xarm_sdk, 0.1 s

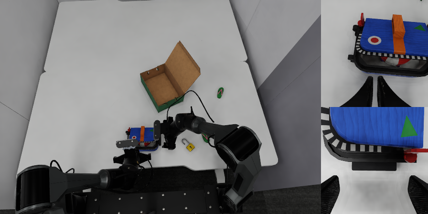R 262 -64 39, 1 34 -94, 100 -4 0, 79. L 190 69 95, 57 1 -82, 3 -100 1, 4. Camera -21 -36 939, 44 -2 -90, -5 -100 -1
right.set_servo_cartesian([261.6, -63.6, 39.3, -179.9, -20.0, 87.8])
right.set_gripper_position(672)
left.set_servo_cartesian([190.1, 69.3, 94.7, 179.4, -34.7, 2.2])
left.set_gripper_position(36)

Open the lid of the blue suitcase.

right.set_servo_cartesian([260.1, -95.3, 64.7, -179.3, -19.9, 87.3])
right.set_gripper_position(611)
left.set_servo_cartesian([183.0, 62.4, 94.6, 179.9, -35.1, -1.0])
left.set_gripper_position(25)
